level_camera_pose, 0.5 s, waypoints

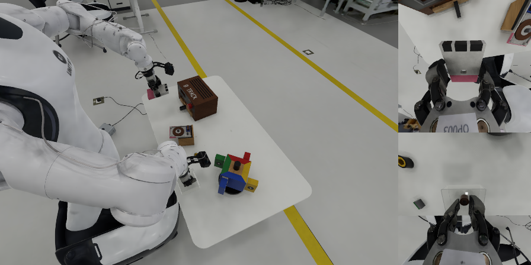R -43 823 375, 25 96 11, 38 0 -92, 21. L -222 664 811, 20 98 5, 24 0 -97, 73. Camera 865, 0 78 62, 100 0 0
R489706344525596511538500408021 L444666453520598505524500403073

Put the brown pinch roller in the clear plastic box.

R490709344526596510539500408035 L444666453520598505524500403066
